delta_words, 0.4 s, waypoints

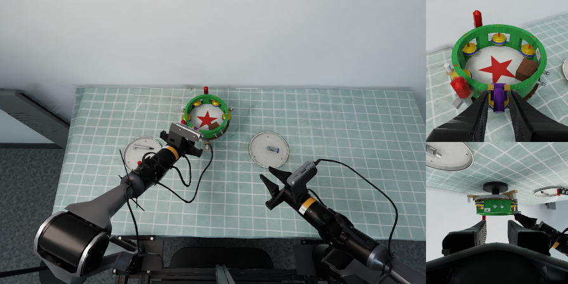R 163 682 183, -58 40 71, -77 0 -63, 29. L -70 716 334, 40 53 74, 88 0 -47, 23. Camera 851, 0 92 39, 100 0 0

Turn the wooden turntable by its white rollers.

R right 0 open 1 L left 11 up 33 near 44 tipnear 3 ccw 3 open 6
